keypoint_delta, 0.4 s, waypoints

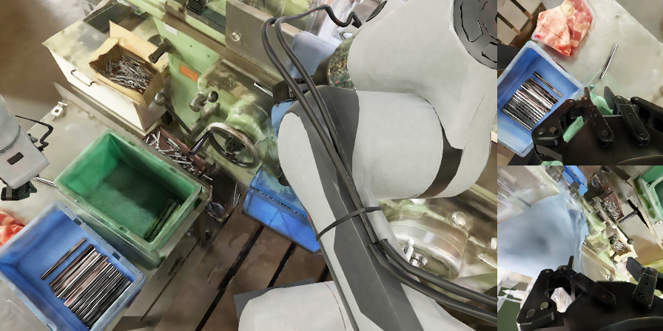R 146 447 344, -12 88 46, -97 -2 -22, 87. L -379 673 251, -15 99 -1, -10 -1 100, 30. Camera 848, 10 90 42, 99 -11 0

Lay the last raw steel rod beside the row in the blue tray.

R500500500504500501496500499 L470528545503499513476498505
